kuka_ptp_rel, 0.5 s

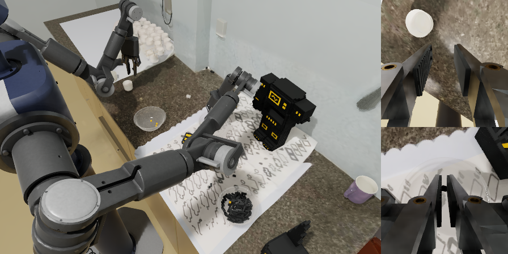R joints -27 97 64 -36 41 85 -60, 643 -10 95, 7 41 -91, 99 -16 0, 6. L joints -129 -104 91 -103 19 145 -36, 453 416 141, -8 3 -100, 66 -75 -7, 26. Camera 83 -656 933, 38 55 -74, 83 -56 0

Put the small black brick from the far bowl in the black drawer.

R: PTP_REL {A1 -7.57, A2 0.90, A3 3.51, A4 -7.55, A5 -3.80, A6 -12.92, A7 13.43}
R: GRIP(2.6)
L: GRIP(29.0)
